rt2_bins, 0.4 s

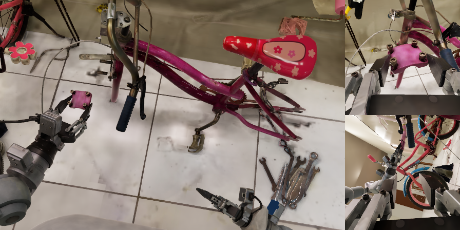R 241 -74 250, 30 90 31, 24 24 -94, 36. L 393 283 394, 93 -20 -31, -21 -98 0, 58. Camera 109 -14 1196, 34 6 -94, 18 -98 0

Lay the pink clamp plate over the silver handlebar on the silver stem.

0 128 128 128 128 128 128 165 166 124 193 127 119 125 213
